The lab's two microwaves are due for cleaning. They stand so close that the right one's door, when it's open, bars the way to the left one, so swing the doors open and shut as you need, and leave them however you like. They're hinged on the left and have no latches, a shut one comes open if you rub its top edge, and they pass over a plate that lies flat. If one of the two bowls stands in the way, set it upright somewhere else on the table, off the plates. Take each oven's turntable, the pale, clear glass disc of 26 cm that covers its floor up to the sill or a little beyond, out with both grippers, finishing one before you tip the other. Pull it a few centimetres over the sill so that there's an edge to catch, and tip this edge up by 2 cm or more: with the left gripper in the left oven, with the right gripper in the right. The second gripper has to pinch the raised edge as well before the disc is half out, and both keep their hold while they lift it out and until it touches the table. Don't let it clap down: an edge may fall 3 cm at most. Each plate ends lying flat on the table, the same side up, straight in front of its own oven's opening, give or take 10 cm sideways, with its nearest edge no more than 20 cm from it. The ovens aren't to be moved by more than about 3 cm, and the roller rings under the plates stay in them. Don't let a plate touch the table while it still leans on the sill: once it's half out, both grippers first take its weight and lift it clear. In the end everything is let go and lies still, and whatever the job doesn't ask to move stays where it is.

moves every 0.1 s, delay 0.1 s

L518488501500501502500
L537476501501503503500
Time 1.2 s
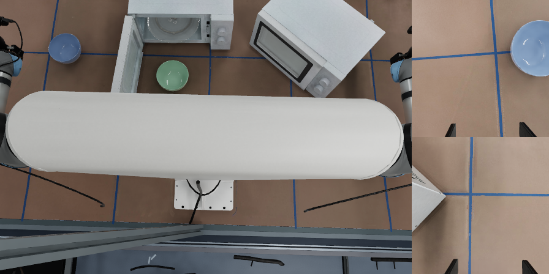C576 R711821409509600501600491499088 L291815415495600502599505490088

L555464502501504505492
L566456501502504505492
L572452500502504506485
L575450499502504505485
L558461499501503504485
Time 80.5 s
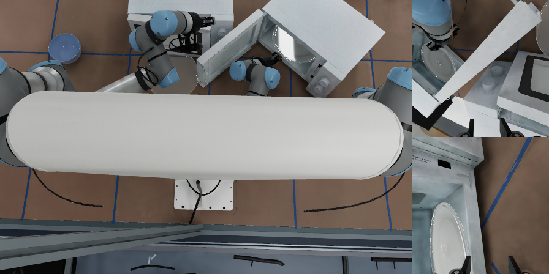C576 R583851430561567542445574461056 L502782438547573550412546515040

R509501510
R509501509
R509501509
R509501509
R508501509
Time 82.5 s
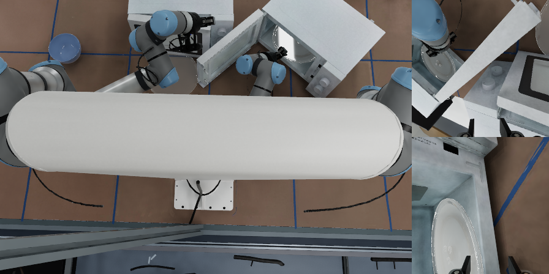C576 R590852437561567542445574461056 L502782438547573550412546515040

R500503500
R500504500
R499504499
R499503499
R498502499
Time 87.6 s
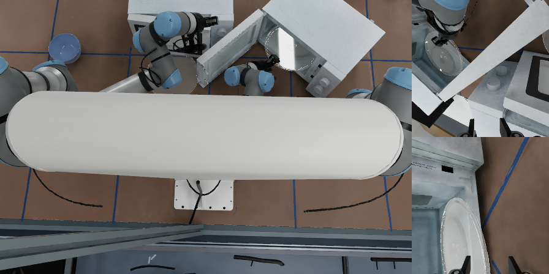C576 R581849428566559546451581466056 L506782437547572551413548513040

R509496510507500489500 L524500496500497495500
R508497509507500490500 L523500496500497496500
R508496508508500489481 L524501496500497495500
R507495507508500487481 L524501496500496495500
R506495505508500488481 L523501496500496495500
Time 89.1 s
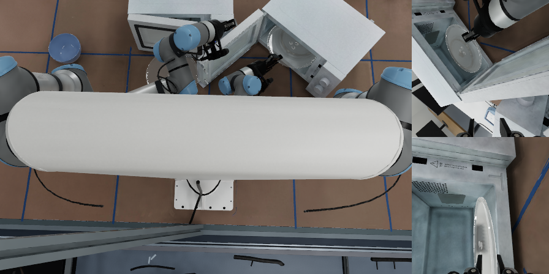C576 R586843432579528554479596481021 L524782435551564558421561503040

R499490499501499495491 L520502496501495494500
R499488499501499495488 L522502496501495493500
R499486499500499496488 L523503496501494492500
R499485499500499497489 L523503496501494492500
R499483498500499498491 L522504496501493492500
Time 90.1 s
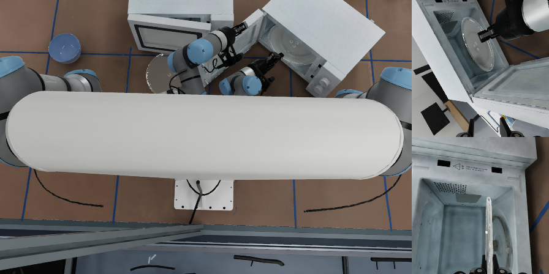C576 R586834431577524559484597482010 L536784433552554566432573494040

R509489485502482510490 L518504496501494492500
R510489484503481510490 L517504496501493492500
R510489484503481511490 L516504496501493492500
R508491487502485509490 L513504497500495494500
R508492488503485509490 L512504497500495494500
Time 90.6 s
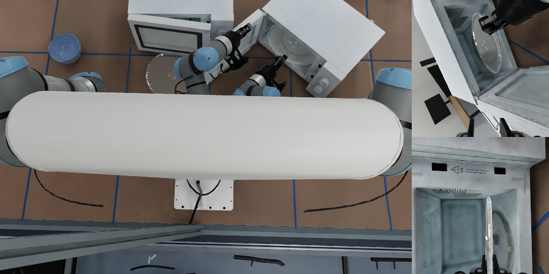C576 R589831426562529573477596481010 L540785433552549570439579491040

R508494489503486508490 L511504497500495494500
R508495491503486508490 L510503497501496495500
R508496492504486508490 L510503497501496495500
R508497493504487508490 L510503497501496495500
R508497494505488508490 L509503497501496495500
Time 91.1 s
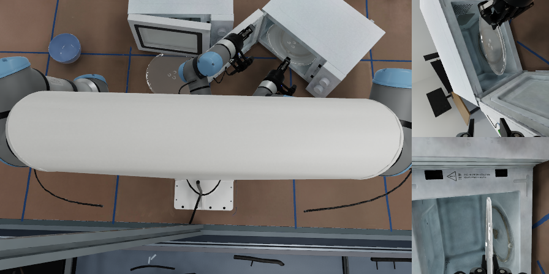C576 R591830424550531581473594481010 L542786432551546573443582488040

R508498495504489508490 L508503497500497496500
R508498495504490507490 L507502497500498497500
R507499496504490507490 L505501498
R507499496504491506490 L504501498
R506499496503492505490 L503501498
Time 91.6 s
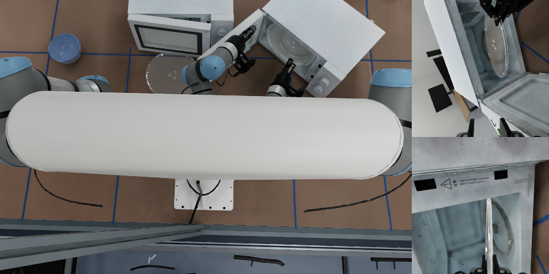C576 R594829422536531588467593481010 L544786432550544575447584487040

R506499497503493505490 L503501498
R505500497503494504490 L503500498
R505500498502495504490 L502500499
R505501498502495503490
R504501498502495503490
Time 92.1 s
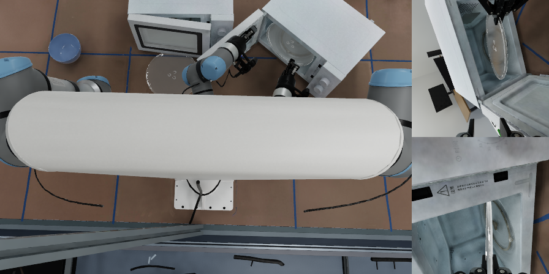C576 R595829422529530591464591482010 L544787432551543575447584487040

R504501498502495503490
R504500498502495503490
R504500498502496503490
R504500498502496503490
R504500498502496503490
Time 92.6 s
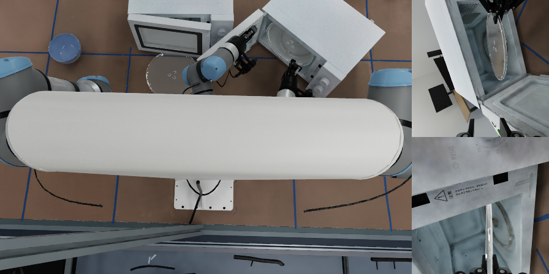C576 R596829421524529593462591482010 L545787432551543575447584487040

R504501498502496502490
R504501497502496502490
R505501497502495502490
R504501498502496502490
R504500498501497502490
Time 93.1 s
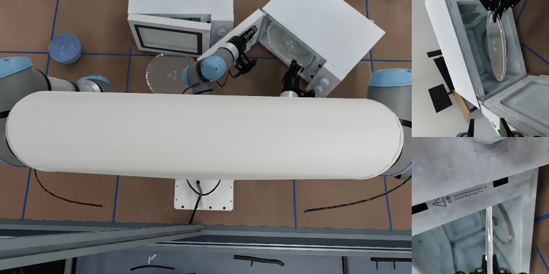C576 R597829421520528594460590482010 L545787432551544574447584487040

R503500499
R502500499
hold
hold
hold
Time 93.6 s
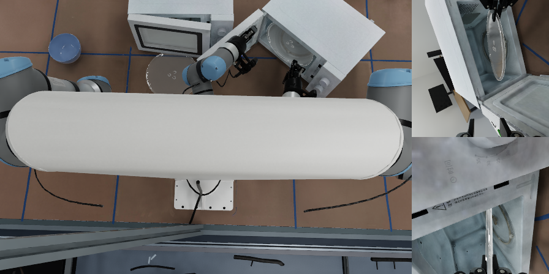C576 R598829420517527595459589482010 L545787432551544574447584487040

hold
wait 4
L505505499
L516517498499500497500
L533534496497501495500
L550552492495502492500
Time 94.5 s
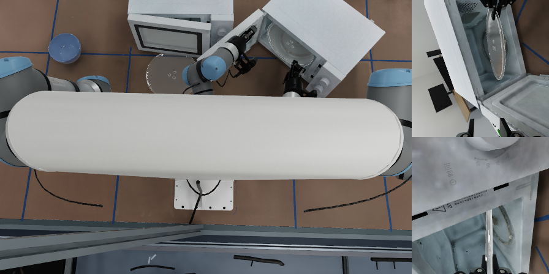C576 R598829420517527595459589482010 L545788432551543575447584487040

L562566487493503490500
L567575483492503489500
L565575479492503489500
L556568477493503490500
L543553479494502492500
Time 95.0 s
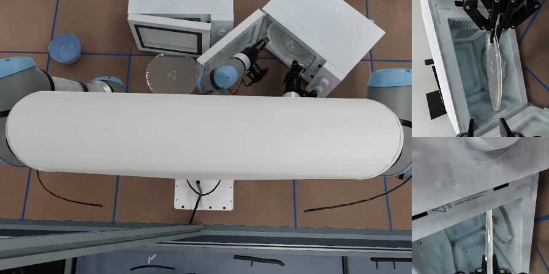C576 R598829420517527595459589482010 L563809428557543570456588482040

L529535484496502495500
L518521489497501497500
L510511493
L506505495
L504502496
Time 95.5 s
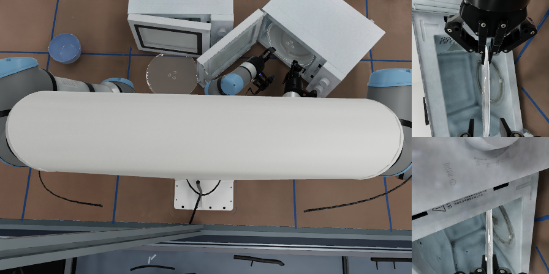C576 R598829420517527595459589482010 L570817425559543568459589479040

L504501496
L503500497
L502500498
hold
hold
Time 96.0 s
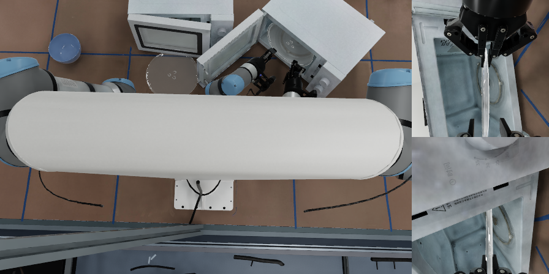C576 R598829420517527595459589482010 L570818424560543568460589479040

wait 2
L503503505
L506506509
L507506509
L508507513
L509508515
L508507514
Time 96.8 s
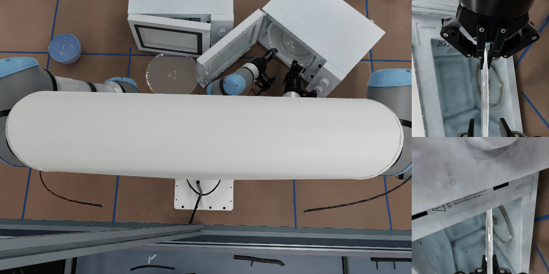C576 R598829420517527595459589482010 L573820425560543567459589479040

L508507514501500500495
L508507515501500500495
L507506514501500500495
L507506514500500500489
L507505513500500500493
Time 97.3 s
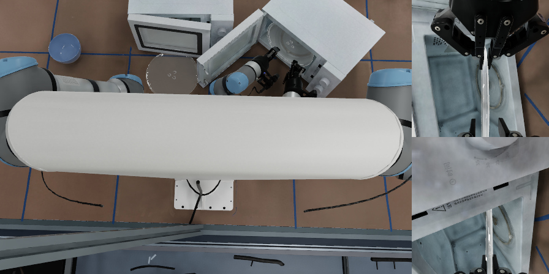C576 R598829420517527595459589482010 L575822428560543567460589479035

L507505512500500500494
L505503510500499500466
L503502508500499500470
L501500506500499500471
L500500505500500500471
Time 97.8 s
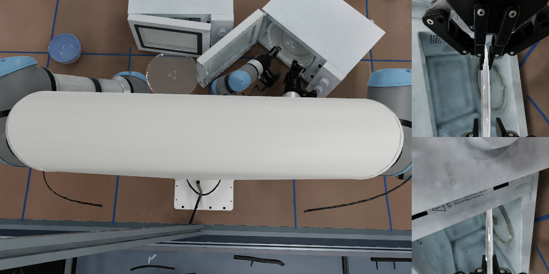C576 R598829420517527595459589482010 L578824431560543567460589479022

L499499504501500500485
L498499504501500500490
R499496499 L497495502501500500490
R497492497 L496491500500500500490
R496489496 L495487499
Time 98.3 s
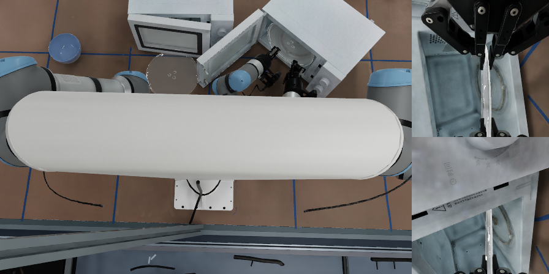C576 R598828420517527595459589482010 L578823431560543567460589479010

R496487494 L494486496
R495486493 L493485495
R495485493 L493484495
R496489494 L494488496
R498493496 L495492497
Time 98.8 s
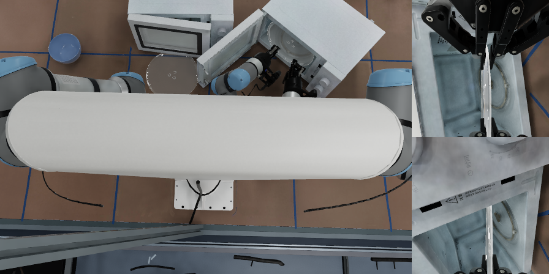C576 R596824419517527595459589482010 L577819430560543567460589479010

R499497497 L497495499
L497498500
L498499500
L498500500
hold
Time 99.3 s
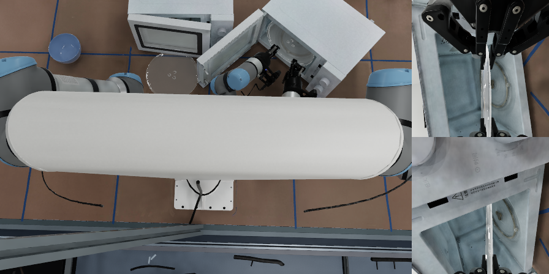C576 R596823418517527595459589482010 L576818429560543567460589479010

hold
R497501495 L494500497
R492501491500501500490 L490500493501501500490
R488502487500502500490 L486500490
R488502487 L486501490
R487503486 L485501488500502500490
R486502485500502499490 L484501487
R485503484499503499490 L483501486500502500490
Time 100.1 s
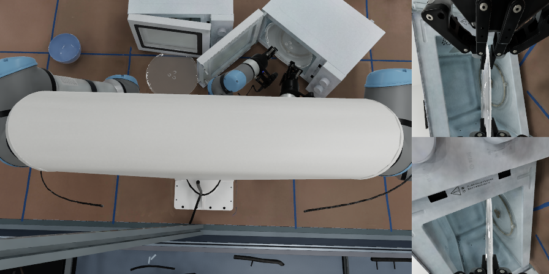C576 R592822415519527595458589483010 L573817427561543566459589480010

R487503486 L485501488
R487503485 L485501488500502500490
R486503484499503500490 L485501487
R485503483 L484501486500503500490
R487503485 L485501488
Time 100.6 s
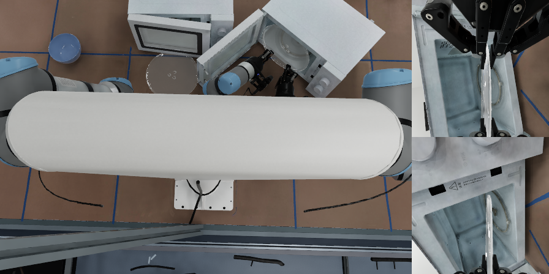C576 R588823411521527594458589484010 L569818424563543565459589481010

R487502485500502500490 L485501487
R486502485500502500490 L484501487500502500490
R485502484500503499490 L483501486
R487503486 L485501488500502500490
R486503485 L484501487
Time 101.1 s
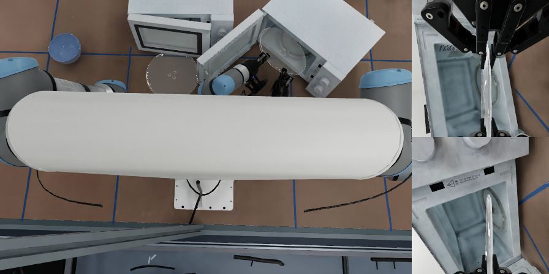C576 R583823407523527594458589485010 L564818420565543563459589482010

R486503485499503500490 L484501487500503500490
R485503484499503500490 L483501486
R487503486 L485501488
R487503485 L484501487500502500490
R486503485499503500490 L484501487500502500490
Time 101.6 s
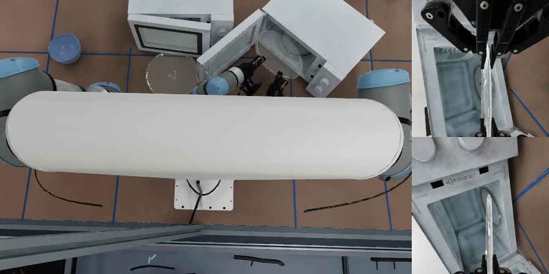C576 R578823403526527593457589486010 L560818416566543562458589483010

R485503484499503500490 L483501486500503500490
R487503486499503499490 L485501488
R486503485499503499490 L484501488
R486503485500503499490 L484501487500503500490
R485503484500503500490 L483501486
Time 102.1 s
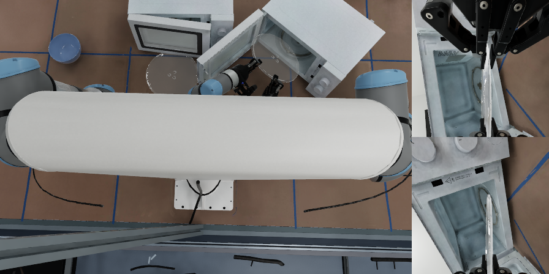C576 R573823399528527592457589487010 L556818413568543560458589484010

R487503486 L485501488
R486503485500503500490 L484501488500502500490
R486503485499503500490 L484501487500503500490
R485503484499503499490 L483502486
R487503486499503499490 L485502488
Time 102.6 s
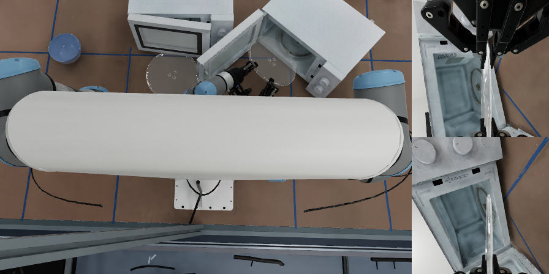C576 R569823396530527592457589488010 L552818410569543558458589485010

R487505486499503499490 L484503488500502500490
R486506485500503499490 L484505487500502500490
R485508484500503499490 L483506486500503500490
R489507487 L486505489
R489510488 L487508489
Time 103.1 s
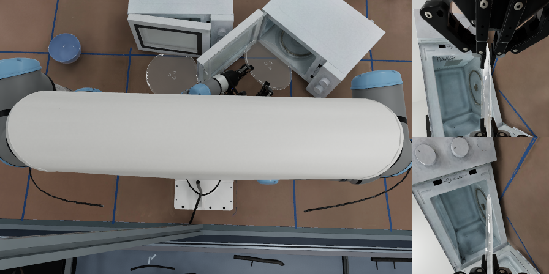C576 R564824391533527591457589489010 L547819406571543556457589486010

R490512488500502499490 L487511489
R490515487 L487513489500502500490
R492514489 L489512491
R492515490499502499490 L489513491
R492517490 L489515491501502500490
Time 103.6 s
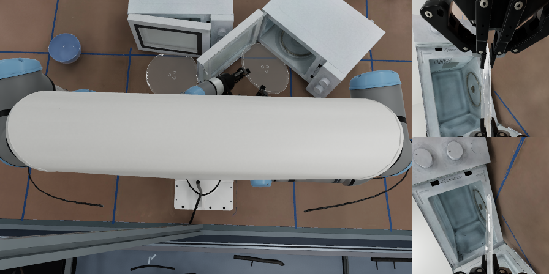C576 R560827388534526590457590490010 L544822404572543555457589487010

R492519489499503499490 L489517491
R494517491 L491515492
R495518491 L491517492
R495519491 L491518492500501499490
R496518492 L492517493
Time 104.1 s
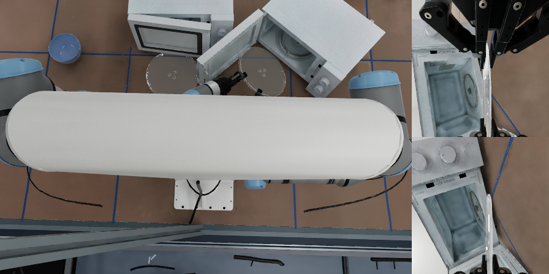C576 R558831386536527590457590491010 L541826402573542554457589488010

R496519493 L493518494
R497521493 L493520495
R498522494 L494521495
R499523495499501499490 L495522496
R499523496498500498490 L495522496
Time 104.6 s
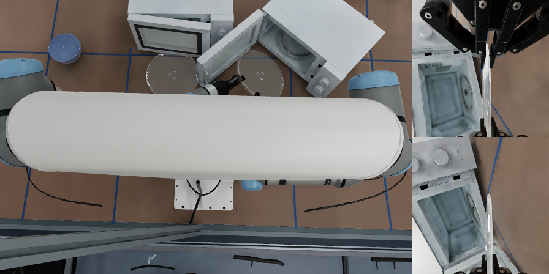C576 R556837385536527589457590491010 L539832400574542553458590488010

R500523496498500498490 L496522497499499500490
R500523496496499497490 L496523497
R499523495495499496490 L495523496498499500490
R499522495493498495490 L494524495496499500490
R498521494492497495490 L494523495495498500490
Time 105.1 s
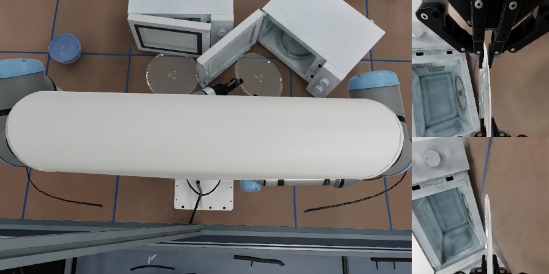C576 R555842384536528589459590488010 L538838400573542553458590487010

R499518494492497495490 L495520495495499501490
R499516495490497495514 L495520495494498501514
R499515495489497495500 L495519495493499501500
R499513495489497494500 L495519495493498500500
R499510496490497495500 L495516496494499500500
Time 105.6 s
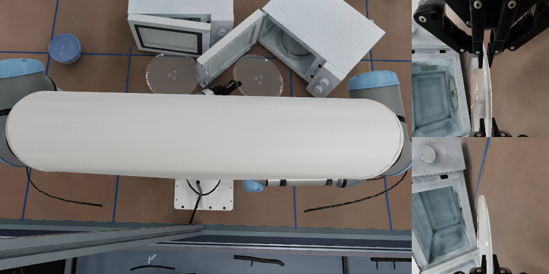C576 R554848383535535587464591478014 L537844399572546552457588481016

R499509497490497495509 L495515496494499500507
R499508498490498495500 L496514497494499500500
R499508498490498496500 L496513497494499500500
R499507498491498496500 L496513498494499501500
R500506498492499497500 L497511498495499501500
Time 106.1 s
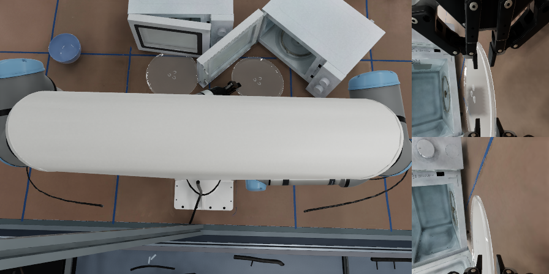C576 R554850383534542584469590468023 L536848398572549550458587476024

R500506498493499497500 L497510498496499501500
R500506498493499497500 L497509498496500501500
R500507498494499497500 L497509498497500501500
R500507498494499497500 L497508498497500502500
R500506498495499497500 L497508498
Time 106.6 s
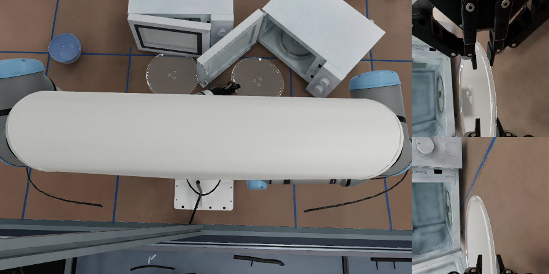C576 R553851382534547581472588461023 L535851398571551548457586472023

R500506498495499497500 L497507498
R501505498496500498500 L497506498
R501505499496500498507 L498506498498500501507
R501505499496500498507 L498506498498500501507
R500505499496500498507 L498506498498500501507
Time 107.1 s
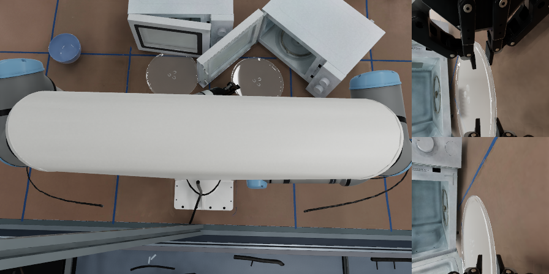C576 R553853382535550579474586457023 L535852397570553548456585470023

R500505498496500498507 L498505499499500501507
R499505498497500498500 L498505499
R500505498497500498500 L498505499499500502500
R500505498497500498500 L498505498
R500505499497500498500 L498505498
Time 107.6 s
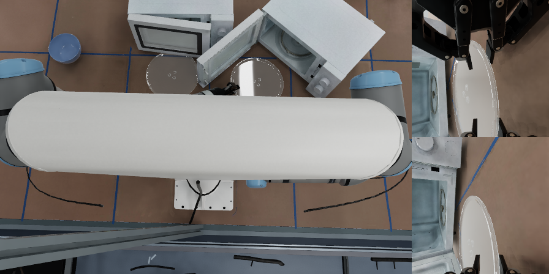C576 R553854382535552578475585454030 L535854397570554547455584470031

R500505499497499498500 L499504498
R500505499497499498500 L499504498
R500504499 L499503498
R500504499 L499503498
R501503499 L500501498
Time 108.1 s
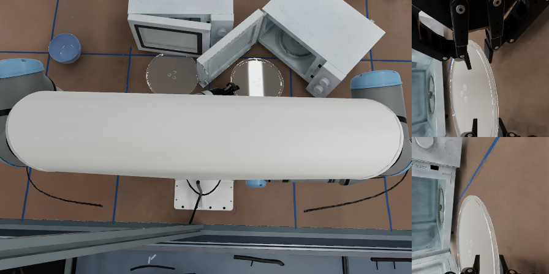C576 R553854382535553577477585452030 L534855397569555547454583469031

R501503499 L500501498
R501502499 L500500498
L500500498
L500500498
L500500498
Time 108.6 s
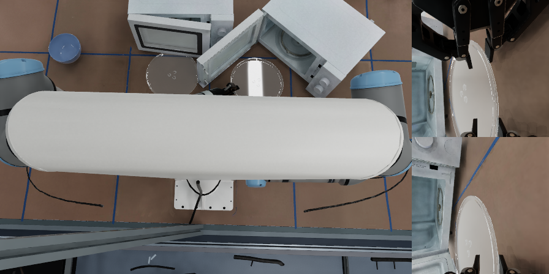C576 R553855381536554576478584451030 L534855397569555547454583469031

hold
R498500495498500501500 L496500496498500502500
R496500491497500502500 L492500494498500503500
R494500487496500502500 L489501492497500504500
R492499484495500503500 L486501490497500505500
R492499482495500503500 L485501490496500505500
